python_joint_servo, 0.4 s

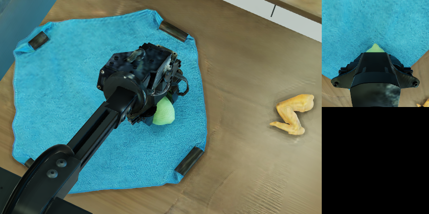R joints 3 12 17 1 59 -72, 320 16 31, 1 1 -100, 96 -27 1, 41. Camera 103 -116 710, 30 17 -94, 49 -87 0
arm.servo_j([0.057, 0.208, 0.295, 0.013, 1.034, -1.253])
arm.gripper.move(0.041)

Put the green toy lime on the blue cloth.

arm.servo_j([0.065, 0.225, 0.293, -0.005, 1.029, -1.241])
arm.gripper.move(0.000)
